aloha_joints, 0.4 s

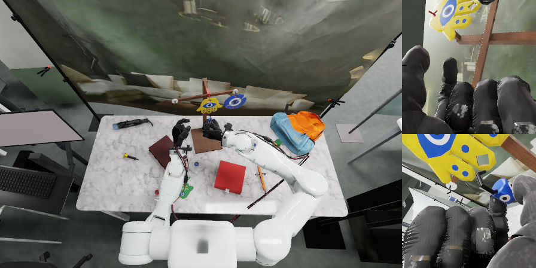R joints -11 -42 3 -100 -126 -2 -16, 574 -32 375, 98 -5 -22, -5 -100 0, 18, tips -19 -152 179, -16 -168 173, -14 -128 91, -2 -131 77, 6 -133 70. L joints 82 -88 -74 -91 -4 -22 18, 536 79 405, 13 -62 77, 98 18 -3, 23, tips -32 148 194, -14 167 190, -29 126 96, -17 127 82, -2 122 75. Camera -26 -5 1291, 49 2 -87, 1 -100 -1
[1.429, -1.528, -1.294, -1.587, -0.070, -0.382, 0.306, 0.24, -0.032, 0.148, 0.194, -0.014, 0.167, 0.190, -0.029, 0.126, 0.096, -0.017, 0.127, 0.082, -0.002, 0.122, 0.075, -0.194, -0.733, 0.053, -1.743, -2.205, -0.040, -0.286, 0.19, -0.019, -0.152, 0.179, -0.016, -0.168, 0.173, -0.014, -0.128, 0.091, -0.002, -0.131, 0.077, 0.006, -0.133, 0.070]

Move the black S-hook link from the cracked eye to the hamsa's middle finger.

[1.429, -1.528, -1.294, -1.587, -0.070, -0.382, 0.306, 0.27, -0.032, 0.148, 0.194, -0.014, 0.167, 0.190, -0.029, 0.126, 0.096, -0.017, 0.127, 0.082, -0.002, 0.122, 0.075, -0.191, -0.731, 0.055, -1.743, -2.203, -0.040, -0.285, 0.10, -0.020, -0.152, 0.179, -0.016, -0.169, 0.173, -0.014, -0.128, 0.091, -0.002, -0.131, 0.077, 0.006, -0.133, 0.070]
